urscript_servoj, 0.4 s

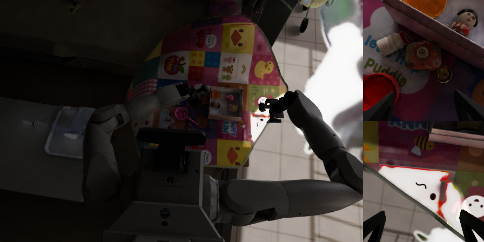R joints -61 -81 83 94 -11 -2 67, 481 -486 147, -3 25 -97, 100 8 -1, 89. L joints 53 25 -80 -83 51 54 8, 591 -95 62, 19 -41 -89, -89 -45 1, 72. Camera -18 -38 1322, 35 2 -94, 6 -100 0
servoj([-1.0610, -1.4210, 1.4476, 1.6362, -0.1840, -0.0363, 1.1742]) # right
rq_move(4) # right
servoj([0.9333, 0.4348, -1.3945, -1.4546, 0.8917, 0.9358, 0.1419]) # left
rq_move(52) # left

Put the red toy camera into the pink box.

servoj([-1.0630, -1.4189, 1.4451, 1.6430, -0.1804, -0.0433, 1.1750]) # right
rq_move(1) # right
servoj([0.9914, 0.4013, -1.4405, -1.4313, 0.9656, 0.9475, 0.0866]) # left
rq_move(54) # left
